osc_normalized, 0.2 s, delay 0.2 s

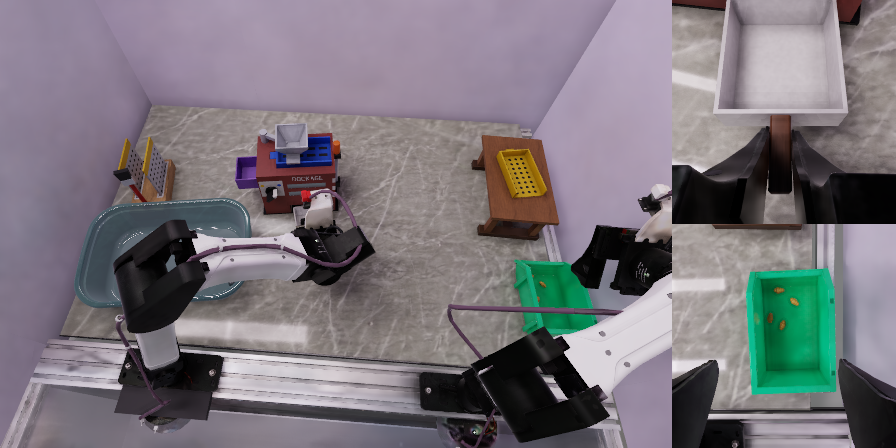R 191 -480 245, 70 0 -71, 0 -100 -1, 85. L 294 31 68, 79 21 -57, 26 -97 0, 14. Camera -104 -37 849, 49 3 -87, 7 -100 1

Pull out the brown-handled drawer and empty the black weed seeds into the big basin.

[0.000, 0.000, 0.000, 0.000, 0.000, 0.000, -1.00, 0.005, 0.012, -0.024, 0.010, -0.059, -0.008, 1.00]
